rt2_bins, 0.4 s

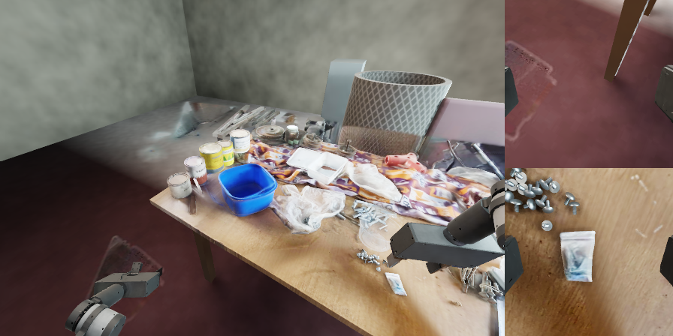R 446 -395 78, 23 -2 -97, -15 -99 -2, 86. L 562 401 -169, 72 1 -69, 2 -100 1, 86. Base. Camera 143 2 574, 83 1 -55, 1 -100 -1

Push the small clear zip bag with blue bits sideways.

0 118 141 102 128 158 97 0 128 128 128 128 128 128 0 128 128 128
